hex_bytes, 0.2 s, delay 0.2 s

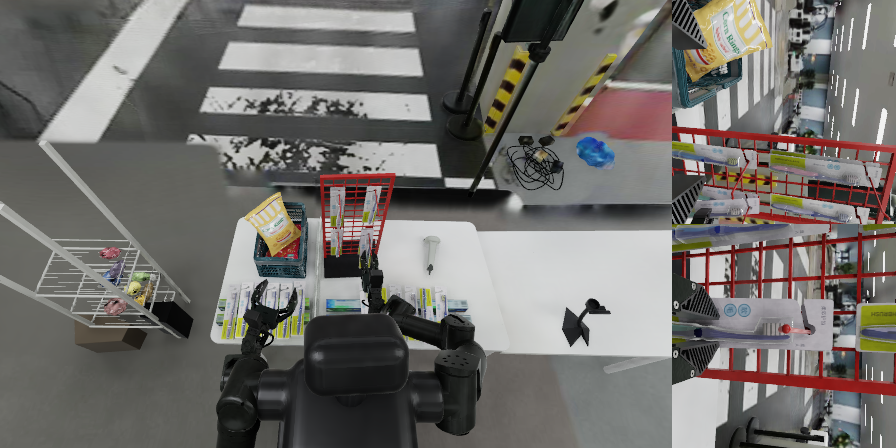R 145 1264 671, -5 18 98, 100 0 5, 21. L -181 1140 496, 32 2 95, 95 -7 -32, 106. Camera 1429, 1 84 54, 100 -1 0

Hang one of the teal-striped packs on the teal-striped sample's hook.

7F17EC84780F8BF7FCDD6800800800800800800000
